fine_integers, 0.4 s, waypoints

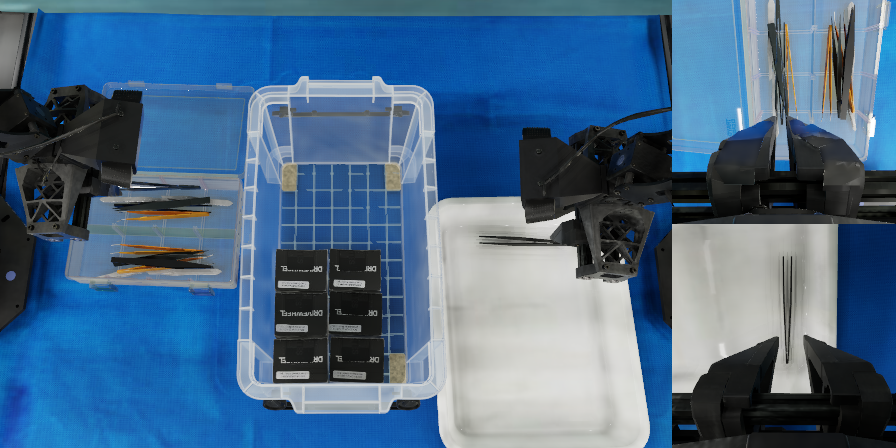R 55 -237 77, 2 24 -97, 100 -3 1, 20. L 86 250 97, 4 -30 -95, -100 3 -5, 7. Camera -163 -2 766, 30 2 -95, 2 -100 -1
5539,-23733,7674,-21347,-20642,-2700,1994,8642,25048,9650,20378,-21159,3616,731

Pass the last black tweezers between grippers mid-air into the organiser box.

5157,-25608,2738,-21514,-20892,-2257,1991,9099,25130,7388,20527,-21009,3640,0
